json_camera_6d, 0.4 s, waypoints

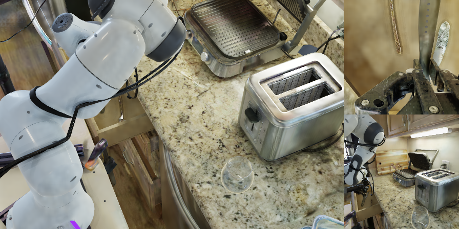R -253 -119 1507, 16 41 90, -98 15 11, 17. Camera 1052, 0 -60 -80
{"arm": {"position": [-0.253, -0.119, 1.507], "rotation": [0.094, 0.897, -0.431, -0.982, 0.155, 0.107], "gripper": 0.017}}

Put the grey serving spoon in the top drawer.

{"arm": {"position": [-0.250, -0.102, 1.553], "rotation": [-0.051, 0.843, -0.535, -0.993, 0.014, 0.116], "gripper": 0.000}}
